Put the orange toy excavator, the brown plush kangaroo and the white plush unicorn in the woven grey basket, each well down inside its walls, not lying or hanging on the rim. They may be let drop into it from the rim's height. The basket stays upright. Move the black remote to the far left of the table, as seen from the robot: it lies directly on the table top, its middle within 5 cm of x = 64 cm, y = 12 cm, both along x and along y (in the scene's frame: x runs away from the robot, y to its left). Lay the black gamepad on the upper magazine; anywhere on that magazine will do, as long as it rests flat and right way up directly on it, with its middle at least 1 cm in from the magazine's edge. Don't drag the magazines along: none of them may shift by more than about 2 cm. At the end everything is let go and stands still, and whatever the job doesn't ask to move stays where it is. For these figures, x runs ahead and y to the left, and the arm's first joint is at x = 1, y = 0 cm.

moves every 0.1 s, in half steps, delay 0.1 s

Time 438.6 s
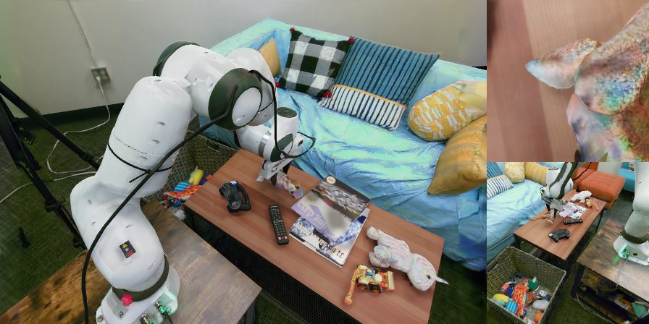C547 R537705419501600499573500569059e482558356

R384382537502518502490
R344424555502528504490
R322456567502534504490
R315478575504542504490
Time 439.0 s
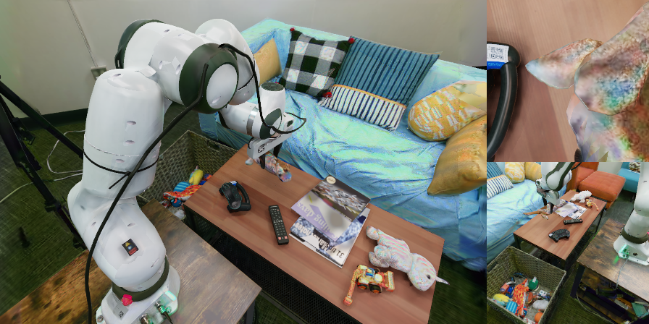C547 R522689426502600499579499561059e471548352

R317488575502548502490
R325490575502552502490
R333488576502554500490
R339488576502556500490
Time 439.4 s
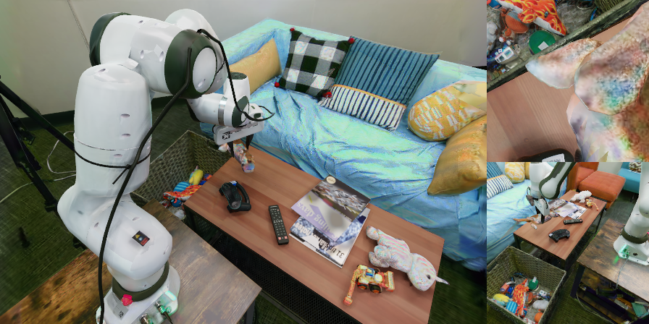C547 R493689439500600499591500541058e461546356

R345488579500558500490
R350498585500556500490
R352512589500556498490
R358546591500552498490
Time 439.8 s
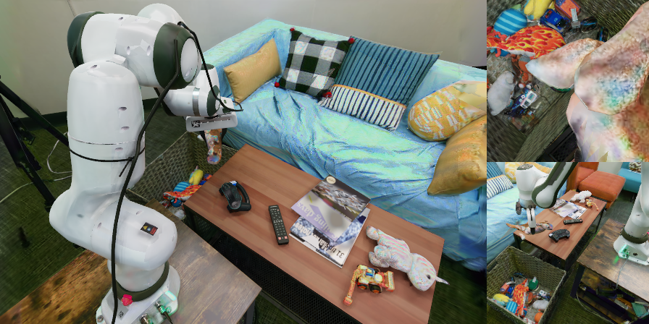C547 R467687450500600500599500513058e452547361

R362576590500550500490
R383616581498544500490
R399646576498540500490
R428672568500530500490
